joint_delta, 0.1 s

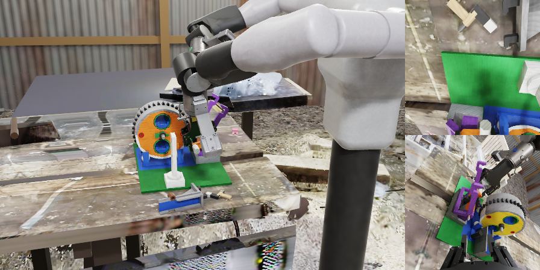R joints 103 70 -128 -76 51 -61 58, 410 -238 169, 5 90 -43, 73 27 63, 31. L joints -97 30 115 -83 110 -34 42, 424 17 76, -9 -51 -85, 97 14 -18, 46. Camera 489 1137 531, -6 -93 -36, -100 6 0

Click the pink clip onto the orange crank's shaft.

R446531499520598507574502 L500500500500500500500454
